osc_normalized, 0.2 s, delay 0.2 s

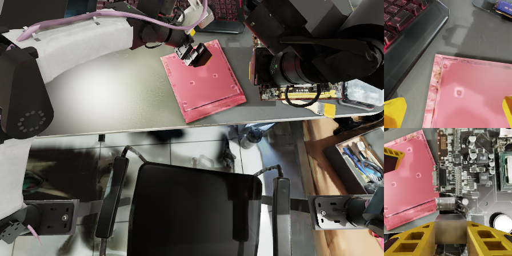R 293 -156 180, 48 -1 -88, -1 -100 1, 27. L 468 -25 53, 28 -68 -68, -89 -45 8, 94. Camera 60 4 550, 29 -1 -96, -2 -100 0

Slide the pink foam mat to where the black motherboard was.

[0.006, 0.006, -0.006, 0.000, 0.000, 0.000, 1.00, -0.002, 0.003, -0.036, 0.005, 0.003, 0.001, -1.00]
